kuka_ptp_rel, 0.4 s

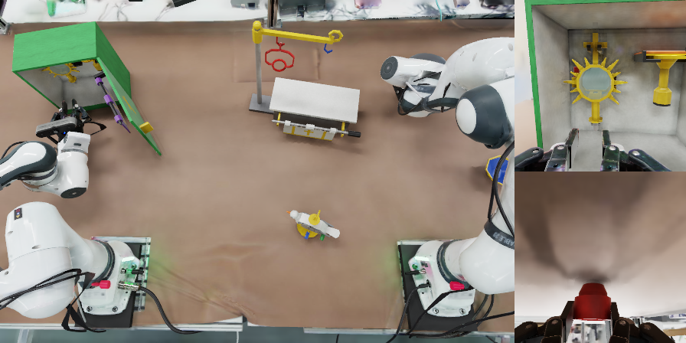R joints 18 41 -15 -107 -67 128 -39, 633 -648 36, 16 -80 -57, 98 19 1, 40. L joints 113 77 -59 -148 -148 125 -119, 536 712 110, 96 28 -8, 28 -96 0, 27. Camera -38 26 1051, 32 2 -95, 0 -100 -2

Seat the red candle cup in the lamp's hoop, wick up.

R: PTP_REL {A1 2.05, A2 -8.57, A3 1.30, A4 -6.71, A5 -2.11, A6 0.41, A7 0.53}
R: GRIP(0.2)
